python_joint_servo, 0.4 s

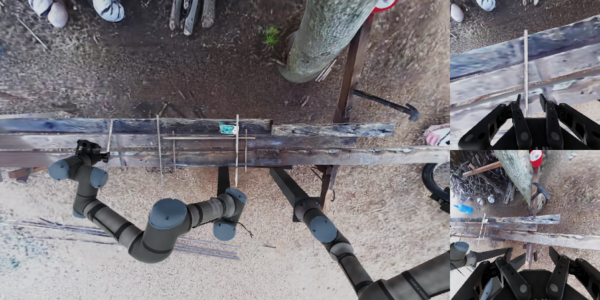R joints -138 -85 -87 -103 119 -53, 288 -575 400, 32 38 -87, 12 -93 -36, 87. L joints -20 -129 -75 -65 90 84, 375 887 64, 0 0 -100, -25 -97 0, 48. Camera 618 251 1147, -21 -1 -98, -1 -100 1
right.servo_j([-2.408, -1.488, -1.511, -1.795, 2.080, -0.928])
right.gripper.move(0.087)
left.servo_j([-0.351, -2.259, -1.310, -1.143, 1.577, 1.466])
left.gripper.move(0.048)

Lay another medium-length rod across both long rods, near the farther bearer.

right.gripper.move(0.088)
left.servo_j([-0.329, -2.279, -1.290, -1.147, 1.579, 1.491])
left.gripper.move(0.047)
